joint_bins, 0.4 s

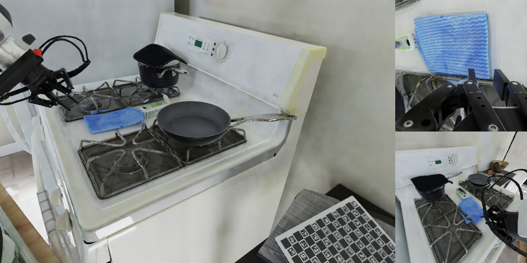R joints 3 -11 46 -155 -56 145 33, 346 255 77, 53 -27 -80, -72 36 -60, 29. Camera 67 -472 415, 66 53 -53, 65 -76 3

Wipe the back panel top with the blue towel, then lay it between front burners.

130 122 117 120 138 140 111 86
